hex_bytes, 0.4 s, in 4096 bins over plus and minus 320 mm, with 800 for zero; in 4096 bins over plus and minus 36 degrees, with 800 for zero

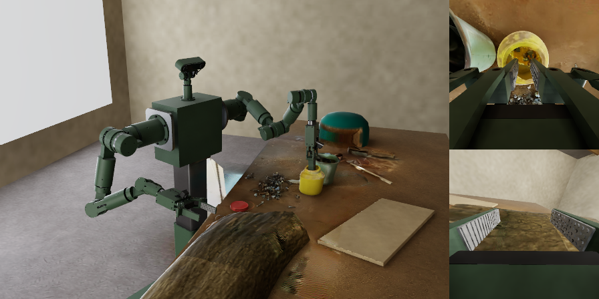R -58 710 1270, 80 7 -60, -58 -14 -80, 85. L 404 728 1732, 5 100 -8, -43 -5 -90, 22. Base. Camera 841, 0 34 94, 100 0 0

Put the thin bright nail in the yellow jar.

800800800800800800000804803775800800800B87800800800
